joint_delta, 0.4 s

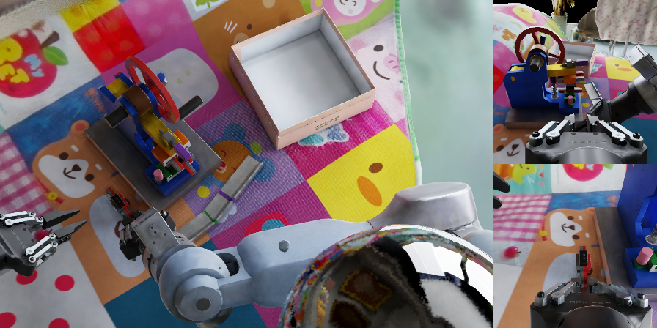R joints -27 79 -49 100 76 -21 76, 445 132 23, 69 19 -70, 26 -97 0, 10. L joints 8 -7 44 -103 -55 -1 47, 415 197 170, 24 -82 -53, -96 -28 0, 19. Camera 33 93 1113, 35 -15 -92, -40 -92 0

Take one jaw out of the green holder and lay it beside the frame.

R503503494486503508490490 L500500500500500500500501
